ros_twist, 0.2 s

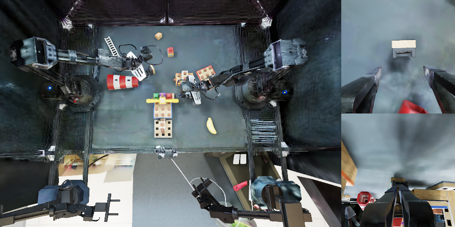R -30 -65 44, -13 70 -70, -98 -19 -1, 2. L 114 118 69, 25 -42 -87, -86 -50 -1, 54. Camera -310 -5 1035, 19 -1 -98, -1 -100 1

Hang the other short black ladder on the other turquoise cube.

right_twist: {linear: {x: 0.000, y: 0.000, z: 0.000}, angular: {x: 0.00, y: 0.00, z: 0.00}}
right_gripper: {position: 0.002}
left_twist: {linear: {x: 0.017, y: -0.040, z: -0.067}, angular: {x: -0.05, y: -0.01, z: -0.02}}
left_gripper: {position: 0.054}
